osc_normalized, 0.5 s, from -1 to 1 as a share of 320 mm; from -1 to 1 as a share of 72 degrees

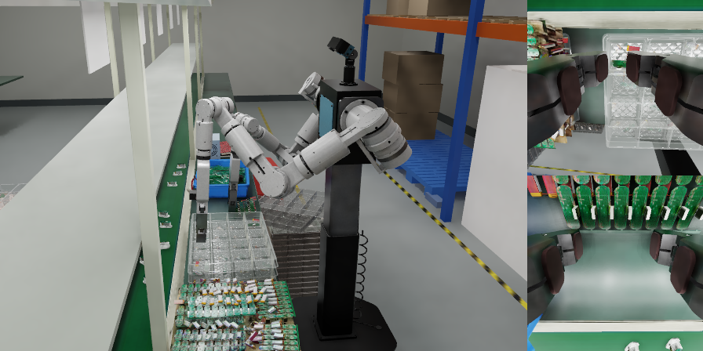R 458 -345 17, 10 0 -100, 4 100 1, 101. L 584 328 203, 7 8 -99, 0 -100 -8, 35. Camera 518 1776 955, -10 -93 -34, -99 10 0

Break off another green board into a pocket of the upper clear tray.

[0.000, 0.000, 0.000, 0.000, 0.000, 0.000, -1.00, -0.002, -0.606, -0.059, -0.114, -0.076, -0.488, 0.33]
